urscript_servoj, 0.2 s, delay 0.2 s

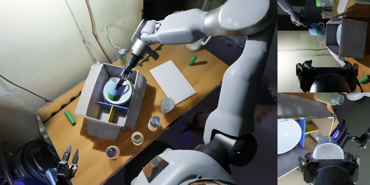R joints -114 -57 48 90 -57 27 60, 456 -102 316, -12 81 -58, -59 41 69, 89. L joints -31 39 100 -134 40 -28 -13, 338 212 303, 70 -70 -15, -9 12 -99, 89. Camera 147 11 963, 30 -25 -92, -63 -77 0
servoj([-1.9835, -0.9950, 0.8290, 1.5737, -0.9990, 0.4700, 1.0518]) # right
rq_move(33) # right
servoj([-0.5368, 0.6850, 1.7386, -2.3352, 0.7068, -0.4866, -0.2198]) # left
rq_move(32) # left

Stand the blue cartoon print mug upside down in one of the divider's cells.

servoj([-2.0772, -0.8732, 0.8233, 1.6113, -0.8857, 0.4582, 1.1414]) # right
rq_move(137) # right
servoj([-0.5119, 0.5633, 1.5654, -2.3296, 0.7259, -0.5601, -0.1147]) # left
rq_move(31) # left
